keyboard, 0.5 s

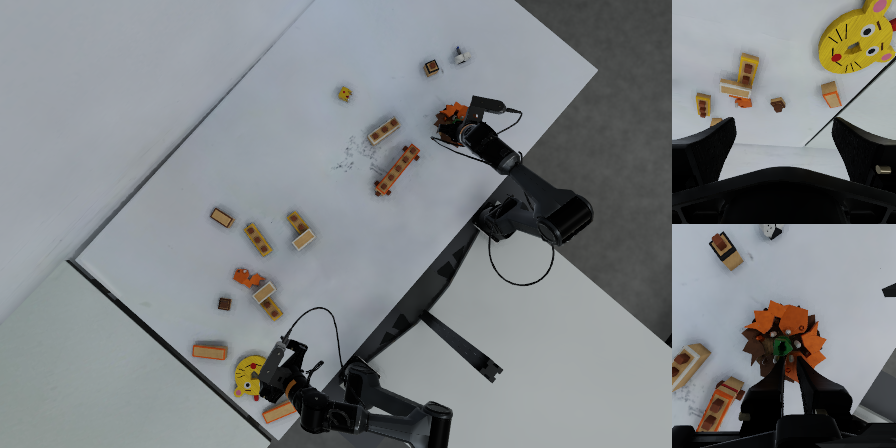R 335 1262 303, 5 96 27, 98 0 -20, 15. L -156 1170 -284, -50 82 29, -51 0 -86, 100. Camera 1340, 0 100 4, 100 0 0

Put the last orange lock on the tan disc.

R> a1 r61 s7 i2 q6 j3 L> a46 f7 w45 k1 l9 x67
